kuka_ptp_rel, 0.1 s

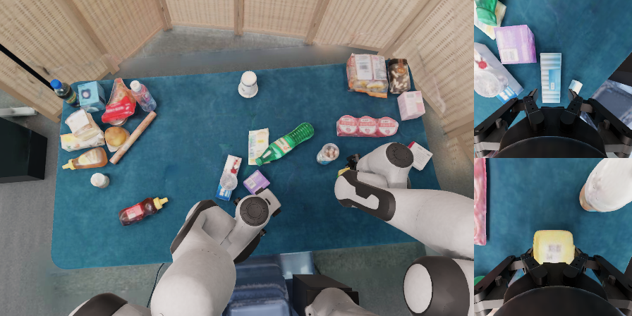R joints -16 13 5 -148 -4 160 24, 435 -330 38, -1 0 -100, -97 -24 1, 79. L joints -19 0 -18 -163 1 162 -31, 290 36 61, 0 1 -100, -78 -63 0, 68. Camera 239 75 1100, 24 0 -97, 2 -100 0

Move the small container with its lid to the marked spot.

R: PTP_REL {A1 -0.12, A2 -0.81, A3 0.12, A4 -0.28, A5 0.22, A6 -0.54, A7 -0.20}
R: GRIP(85.0)
L: PTP_REL {A1 0.35, A2 1.00, A3 0.15, A4 0.13, A5 1.14, A6 0.82, A7 -0.55}
L: GRIP(68.0)
